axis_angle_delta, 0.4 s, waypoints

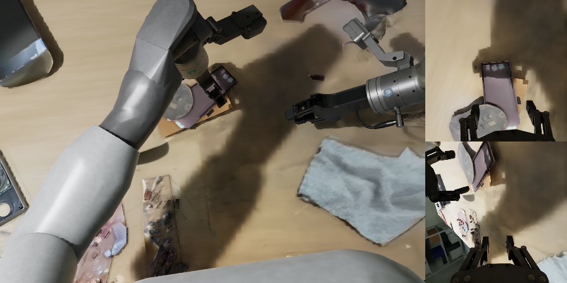R 378 -159 98, 5 78 -62, -6 -62 -78, 26. L 469 -12 77, 10 -17 -98, -87 -49 -1, 71. Camera 122 25 920, 27 -4 -96, -14 -99 0

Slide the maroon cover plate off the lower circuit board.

right position: 1.0 -1.0 0.2; rotation: 0.62 -0.52 -0.59 0.8; gripper: 2.6
left position: 0.0 0.0 0.0; gripper: 7.2
